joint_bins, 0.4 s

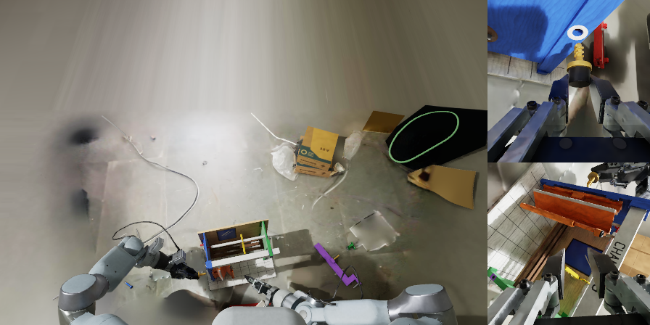R joints -18 39 -83 115 -59 -31 -7, 301 18 220, 52 65 -55, 11 59 80, 26. L joints 17 -38 66 -55 -55 -7 68, 326 233 126, -21 -77 -61, -85 -17 51, 20. Camera 41 14 1564, 50 2 -87, 1 -100 -2

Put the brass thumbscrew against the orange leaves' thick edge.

118 140 129 118 55 121 94 64 128 128 128 128 128 128 128 0
